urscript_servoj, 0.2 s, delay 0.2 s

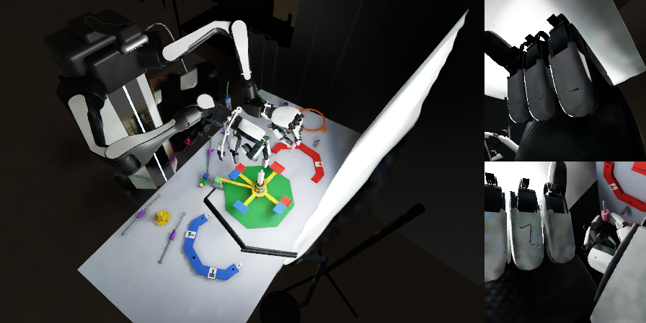R joints 8 -103 70 -66 -66 -26, 496 81 278, 18 2 -98, -87 -47 -16, 81, tips 37 120 70, 37 15 77, 23 74 8, 39 72 -5, 53 72 -17. L joints 49 -52 62 -39 -72 84, 533 308 191, 66 -50 -56, 72 18 67, 15, tips 31 -93 69, 31 -50 72, 20 -74 9, 32 -73 -5, 47 -73 -20. Camera 792 -290 1024, -36 40 -84, 74 67 0
servoj([0.1316, -1.7959, 1.2261, -1.1458, -1.1448, -0.4508]) # right
rq_move(38) # right
set_thumb([0.037, 0.120, 0.070]) # right
set_index([0.037, 0.015, 0.077]) # right
set_middle([0.023, 0.074, 0.008]) # right
set_ring([0.039, 0.072, -0.005]) # right
set_little([0.053, 0.072, -0.017]) # right
servoj([0.8552, -0.9016, 1.0739, -0.6888, -1.2632, 1.4647]) # left
rq_move(215) # left
set_thumb([0.031, -0.093, 0.069]) # left
set_index([0.031, -0.050, 0.072]) # left
set_middle([0.020, -0.074, 0.009]) # left
set_ring([0.032, -0.073, -0.005]) # left
set_little([0.047, -0.073, -0.020]) # left

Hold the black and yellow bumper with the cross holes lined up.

servoj([0.0186, -1.9071, 1.2811, -1.3046, -1.1937, -0.6175]) # right
rq_move(6) # right
set_thumb([0.036, 0.122, 0.070]) # right
set_index([0.037, 0.012, 0.077]) # right
rq_move(255) # left
